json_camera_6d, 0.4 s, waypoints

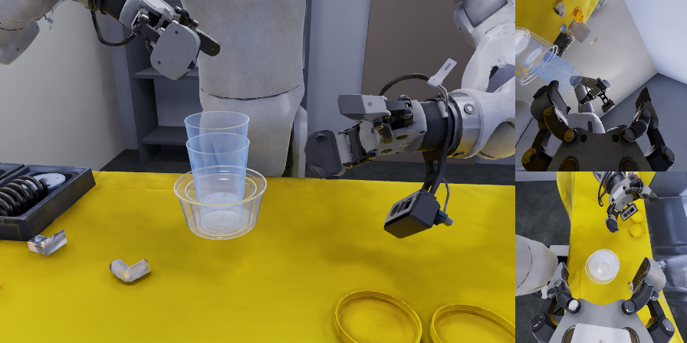R -61 -143 500, 81 56 15, -12 40 -91, 120. L 65 -39 433, -98 10 -15, 11 -32 -94, 120. Camera 312, 0 -92 -40
{"right": {"position": [-0.061, -0.143, 0.500], "rotation": [0.568, -0.723, -0.392, -0.115, 0.402, -0.908], "gripper": 0.120}, "left": {"position": [0.065, -0.039, 0.433], "rotation": [0.146, 0.942, -0.301, 0.115, -0.318, -0.941], "gripper": 0.120}}

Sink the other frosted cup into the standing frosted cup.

{"done": true}
